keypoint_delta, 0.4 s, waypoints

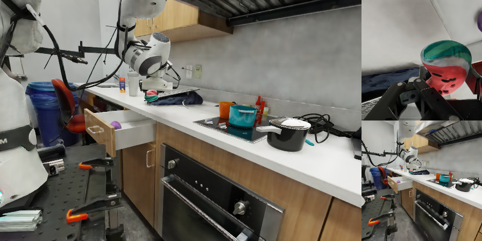R -151 133 956, -20 74 64, -97 -6 -23, 57. Camera 229, 1 27 96, 100 -6 0

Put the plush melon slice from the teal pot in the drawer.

R395604495437519459519521467
